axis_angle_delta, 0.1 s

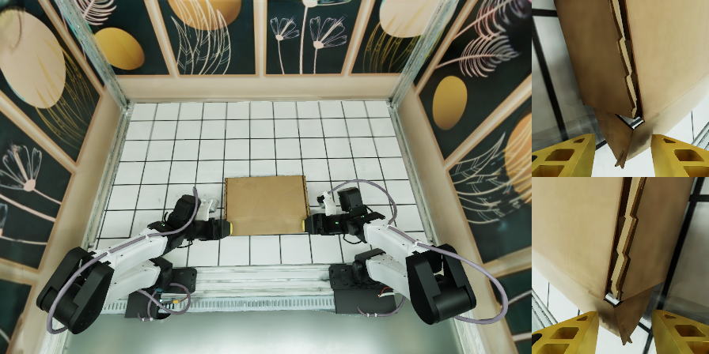R 160 -152 32, 19 69 -70, 21 -72 -66, 37. L 154 121 34, 22 -68 -70, -18 -73 66, 36. Camera -165 5 951, 49 -2 -87, -2 -100 1

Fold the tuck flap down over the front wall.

right position: 0.0 -0.1 0.0; rotation: 0.99 -0.10 0.06 0.4
left position: 0.1 0.2 -0.1; rotation: -0.80 0.50 -0.34 0.1; gripper: 3.7
